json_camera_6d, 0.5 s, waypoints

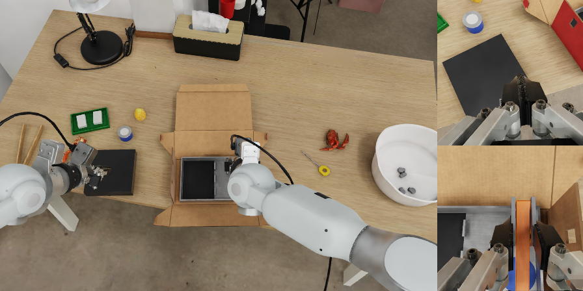R 61 41 1107, -1 -11 99, 100 -1 1, 20. L -282 62 992, 28 -4 96, 91 33 -25, 0. Camera 1049, 0 -48 -88
{"right": {"position": [0.061, 0.041, 1.107], "rotation": [-0.006, -0.993, -0.114, 1.000, -0.007, 0.007], "gripper": 0.020}, "left": {"position": [-0.282, 0.062, 0.992], "rotation": [0.307, -0.942, -0.131, 0.909, 0.332, -0.251], "gripper": 0.000}}

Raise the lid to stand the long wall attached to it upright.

{"right": {"position": [0.061, 0.046, 1.110], "rotation": [-0.009, -0.994, -0.105, 1.000, -0.010, 0.005], "gripper": 0.000}, "left": {"position": [-0.268, 0.028, 1.040], "rotation": [0.154, -0.974, -0.165, 0.870, 0.212, -0.444], "gripper": 0.049}}
